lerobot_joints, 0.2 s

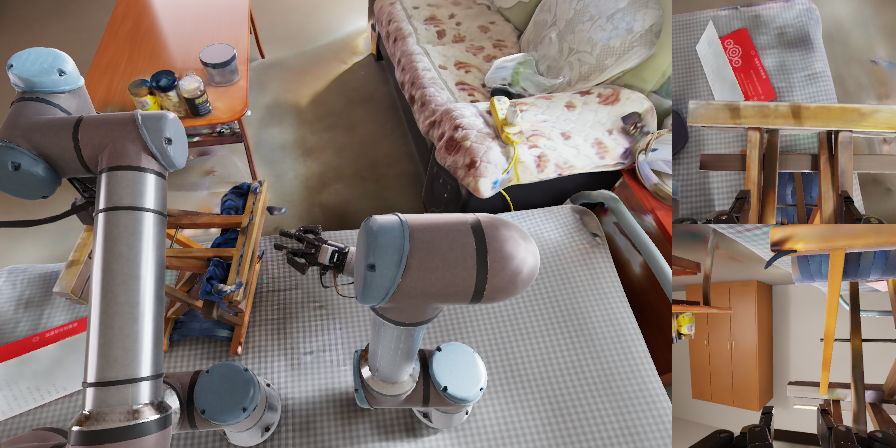R joints 85 -84 148 -89 17 -155, 363 129 553, 35 93 14, -94 35 1, 37. L joints 90 -114 93 -72 -78 99, 302 417 806, 3 20 -98, 99 -14 0, 71. Camera -188 5 1401, 57 -2 -82, -8 -100 -3
{"right_j1.pos": 85.5, "right_j2.pos": -84.2, "right_j3.pos": 147.6, "right_j4.pos": -88.8, "right_j5.pos": 17.2, "right_j6.pos": -154.7, "right_grip.pos": 42, "left_j1.pos": 90.2, "left_j2.pos": -113.9, "left_j3.pos": 93.4, "left_j4.pos": -71.5, "left_j5.pos": -78.2, "left_j6.pos": 99.2, "left_grip.pos": 81}

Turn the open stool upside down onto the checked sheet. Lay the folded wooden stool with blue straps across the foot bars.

{"done": true}
